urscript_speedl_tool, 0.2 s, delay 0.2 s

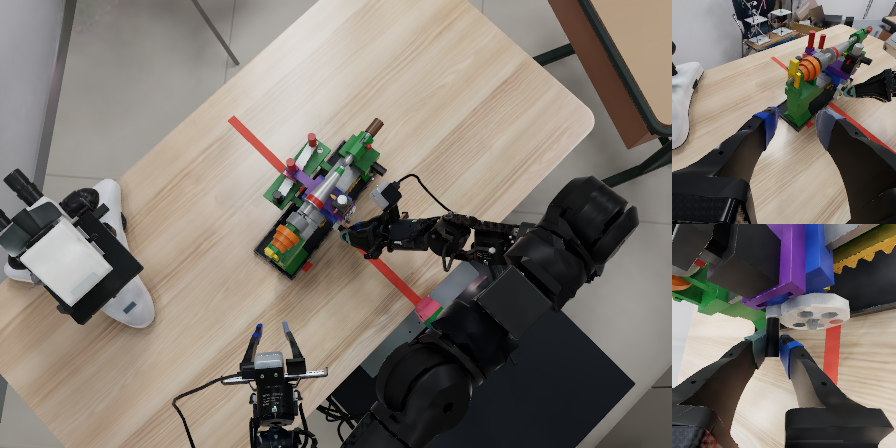R 21 1315 293, -86 50 13, 46 64 61, 10. L -104 1184 110, -7 25 97, 100 0 7, 33. Camera 1402, 0 97 23, 100 0 0

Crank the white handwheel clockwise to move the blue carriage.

speedl(in_tool([0.017, 0.044, -0.013, 0.00, 0.00, 0.00]), a=5) # right
rq_move(246) # right
speedl(in_tool([0.000, 0.000, 0.000, 0.00, 0.00, 0.00]), a=5) # left
rq_move(170) # left
